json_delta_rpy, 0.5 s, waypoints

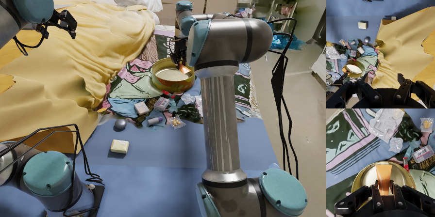R 738 -34 108, 0 0 -100, -64 77 0, 37. L 372 368 423, 48 -1 -88, -2 100 -2, 88. Camera -288 -29 735, 73 6 -68, 9 -100 0

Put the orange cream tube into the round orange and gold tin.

{"right": {"position": {"x": 14.7, "y": 0.2, "z": -38.2}, "rotation": {"roll": 0.0, "pitch": 0.1, "yaw": 0.1}, "grip": 0.00}}
